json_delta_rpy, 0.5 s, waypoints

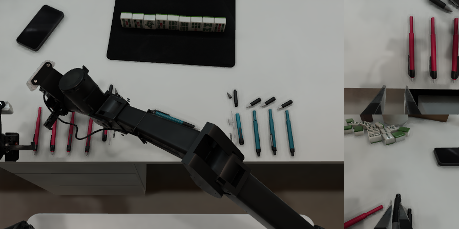R 373 309 68, 40 80 -45, 90 -45 0, 9. L 230 375 82, 39 1 -92, 2 -100 0, 23. Camera 0 1 850, 37 0 -93, 0 -100 0

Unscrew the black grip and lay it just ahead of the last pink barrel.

{"right": {"position": {"x": 15.7, "y": 29.0, "z": -23.5}, "rotation": {"roll": 1.4, "pitch": -0.5, "yaw": -5.1}, "grip": 0.00}, "left": {"position": {"x": -27.4, "y": 11.7, "z": 22.8}, "rotation": {"roll": 0.0, "pitch": 7.9, "yaw": -0.6}, "grip": 0.28}}
